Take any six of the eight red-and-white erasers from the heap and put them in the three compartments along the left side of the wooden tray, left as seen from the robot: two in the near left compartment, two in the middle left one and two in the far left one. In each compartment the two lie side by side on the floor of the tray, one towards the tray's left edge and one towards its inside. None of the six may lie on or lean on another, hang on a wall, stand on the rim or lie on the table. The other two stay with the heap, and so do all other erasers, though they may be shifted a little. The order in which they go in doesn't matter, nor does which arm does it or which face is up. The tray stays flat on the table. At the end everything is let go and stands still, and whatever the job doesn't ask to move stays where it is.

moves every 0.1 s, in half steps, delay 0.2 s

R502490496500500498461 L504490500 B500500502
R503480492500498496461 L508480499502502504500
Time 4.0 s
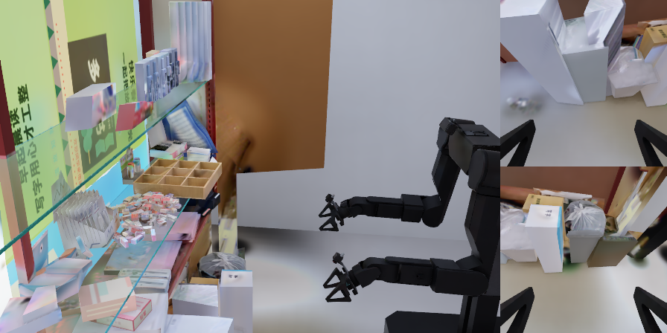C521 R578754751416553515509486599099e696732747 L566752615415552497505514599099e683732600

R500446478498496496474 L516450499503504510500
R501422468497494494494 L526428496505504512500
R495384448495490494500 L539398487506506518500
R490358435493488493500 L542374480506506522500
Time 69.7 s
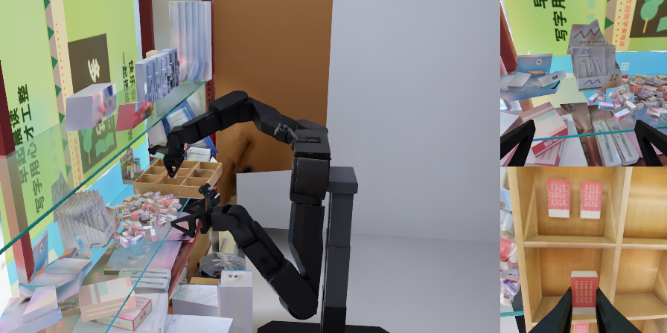C521 R423689727485598513514489598022e490617759 L448670593403509524524500597099e542726563

R504490506
R504490506
R504490506
R503490506
R500490504
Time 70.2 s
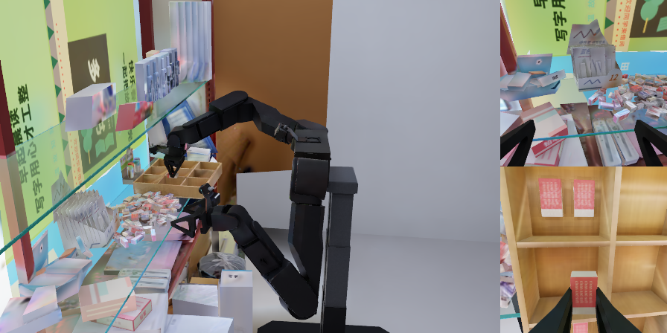C521 R424690727485598513516489598022e490617760 L448670593403509524524500597099e542726563

R500490502
R500494500
hold
hold
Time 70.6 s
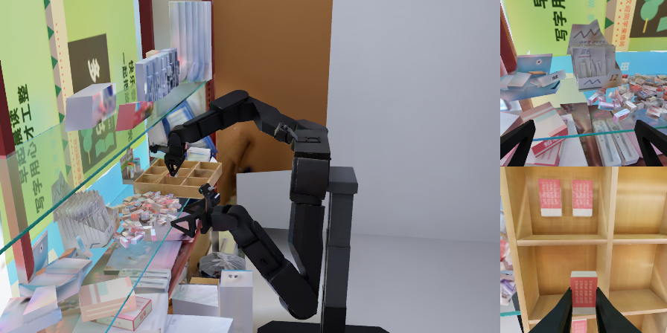C521 R424688728484598513516490598022e491617760 L448670593403509524524500597099e542726563

hold
R500518500
R500536500
R506556499
R510574499
R512570499
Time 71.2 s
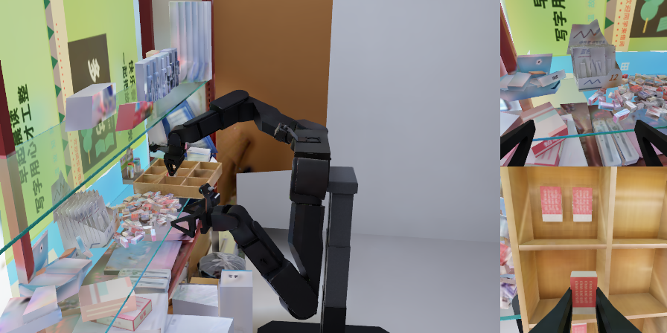C521 R423689728481597513516490598022e491617760 L448670593403509524524500597099e542726563

R508556497
R504538498
R504530498
R502522498500502498514
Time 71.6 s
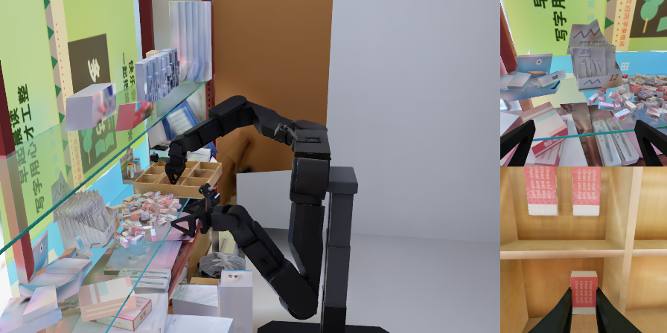C521 R424699728483598513515489598022e489623760 L448670593403509524524500597099e542726563

R502518498500502498507
R502516498
R502516498
R502516496
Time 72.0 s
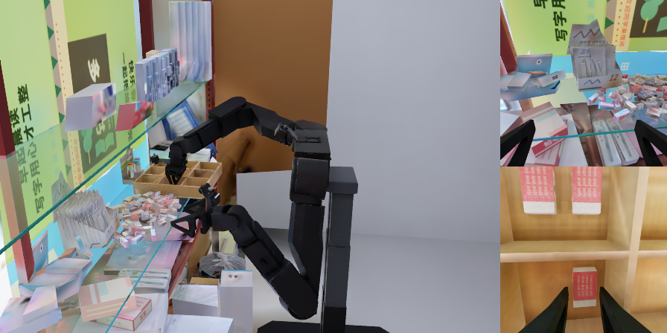C521 R424700728483598514516489598030e488624760 L448670593403509524524500597099e542726563

R502512498
R498504500
hold
hold
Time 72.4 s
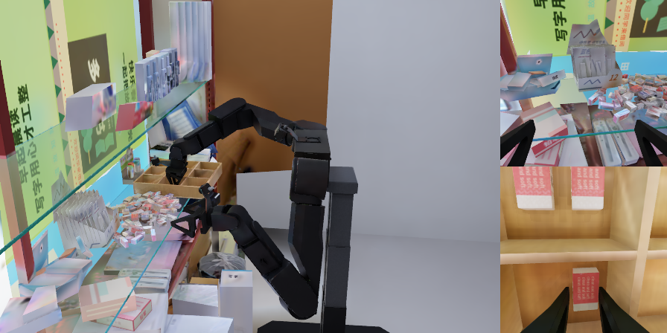C521 R425702728484598513516489598029e488625760 L448670593403509524524500597099e542726563

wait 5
R500488500
R500476500
R498448500
R494420501
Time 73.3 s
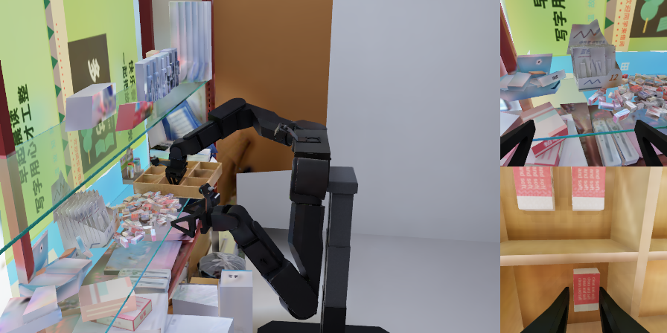C521 R425702728484598513516489598029e488625760 L448670593403509524524500597099e542726563

R492410495501490506520
R495424486500482504520
R504458472502464500513
R505478459502450498500
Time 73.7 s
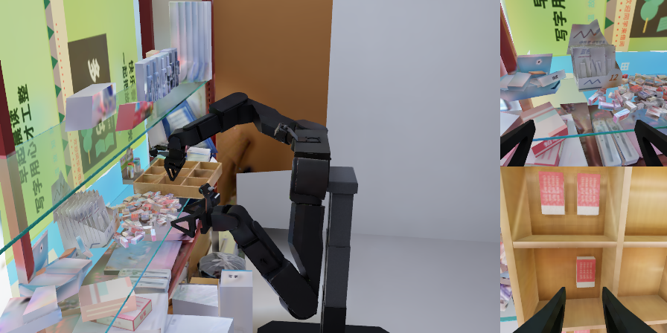C521 R424691726485598511513491599041e490619760 L448670593403509524524500597099e542726563

R509490439501434494500
R508490427501422494500
R505486419501416494500
R501486420501414494500
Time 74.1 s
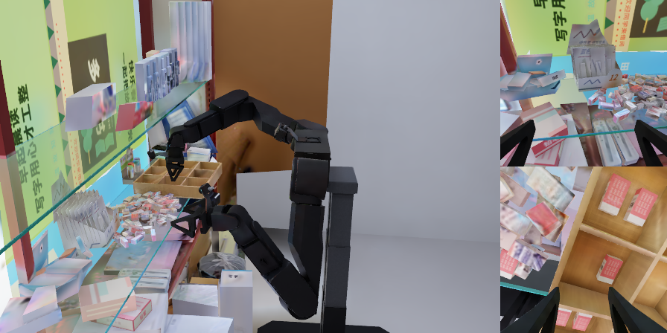C521 R425689715486599503472493596048e490616759 L448670593403509524524500597099e542726563

R494488426500418496500
R494496428500422496500
R493506442499438494500
R496520452499452494500
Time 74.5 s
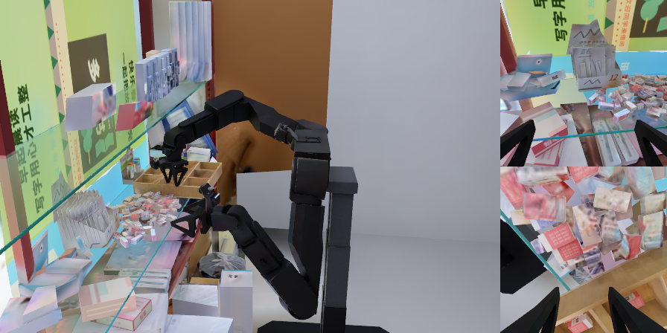C521 R428688700491600496424496565048e486615753 L448670593403509524524500597099e542726563

R494516472500470498500
R493510485500482500500
R494502497500492500500e495490484
R496500500e499488490
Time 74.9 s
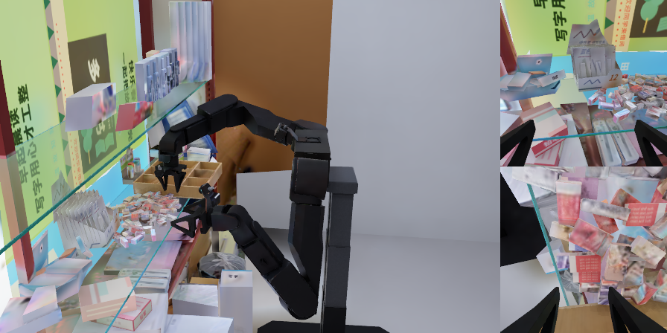C521 R428690689498600494405500530048e480618745 L448670593403509524524500597099e542726563

R501500508
R499492506
R497490506
R497490506
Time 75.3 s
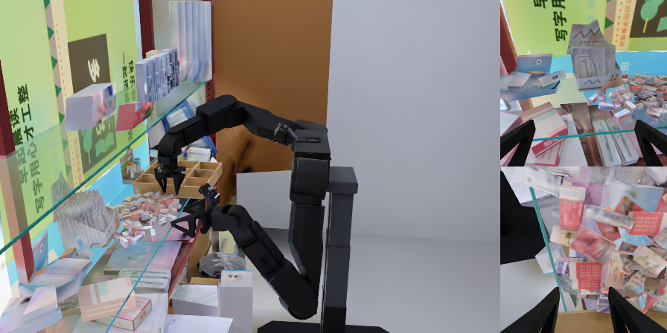C521 R428692688499600493404501528048e479618743 L448670593403509524524500597099e542726563

R496490504
R498492502
hold
hold
hold
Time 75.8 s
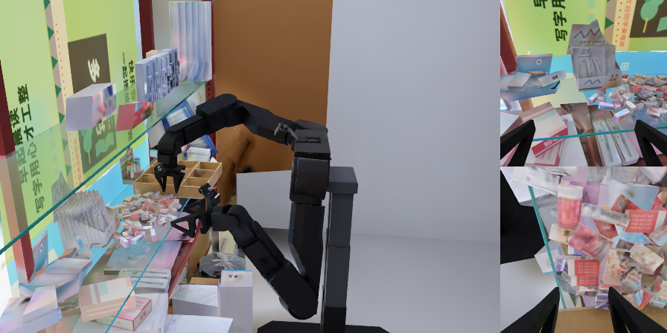C521 R427691688498600493404500528048e479617743 L448670593403509524524500597099e542726563

R500512500
R500526500
R502540502
R504550502
R508558501
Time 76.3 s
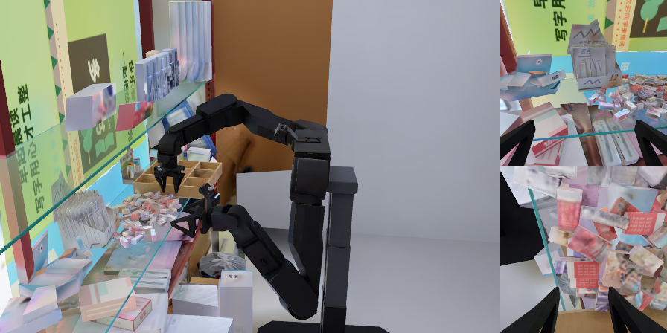C521 R427691688497600492404499528048e479618743 L448670593403509524524500597099e542726563

R508554499
R506540497
R504530498
R504524500
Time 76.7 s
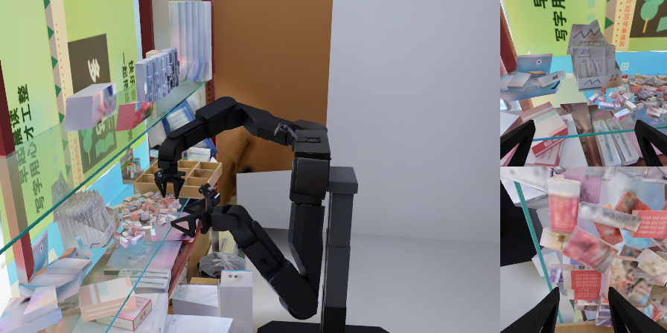C521 R427697688497600492404499528048e478620743 L448670593403509524524500597099e542726563

R504522502
R504522500
R504522500
R504522500
R504516500
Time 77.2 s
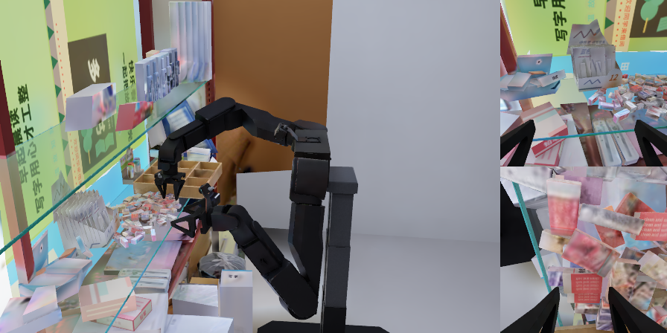C521 R427698688497600492404499528048e478621743 L448670593403509524524500597099e542726563

R500506500
hold
hold
hold
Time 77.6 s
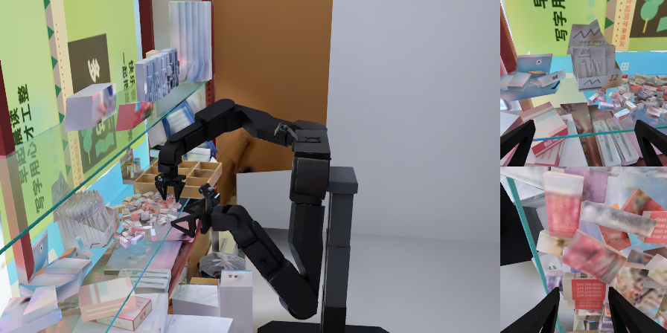C521 R427700688498600493404500528048e477622742 L448670593403509524524500597099e542726563

hold
R502502500502500500486
R500500500502500500486
R502500498500500500492
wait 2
